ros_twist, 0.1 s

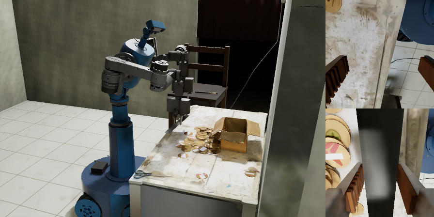R 406 -115 96, 0 0 -100, -98 22 0, 29. L 397 113 160, 0 0 -100, -100 0 0, 64. Base. Head -23 60. Camera 681 -1896 841, -19 92 -34, 98 20 0

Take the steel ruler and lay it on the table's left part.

right_twist: {linear: {x: -0.047, y: 0.189, z: -0.008}, angular: {x: 0.02, y: 0.01, z: 0.64}}
right_gripper: {position: 0.000}
left_twist: {linear: {x: -0.006, y: -0.119, z: -0.065}, angular: {x: 0.00, y: 0.00, z: 0.00}}
left_gripper: {position: 0.063}
cmd_vel: {linear: {x: 0.000, y: 0.000}, angular: {z: 0.00}}
head: {pan: 0.00, tilt: 0.00}
